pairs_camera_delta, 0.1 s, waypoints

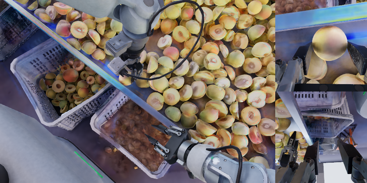R 38 114 620, -60 -22 77, -61 75 -26, 31. L -39 -52 775, -14 46 87, -70 -67 24, 53. Camera 1160, -1 -32 -95

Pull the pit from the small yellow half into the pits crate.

R: position x=+2 y=-23 z=-4 rotation rx=+1.3 ry=-1.9 rz=+0.3 grip=-1 | L: position x=-4 y=-16 z=-35 rotation rx=-5.6 ry=-1.3 rz=-5.1 grip=-3
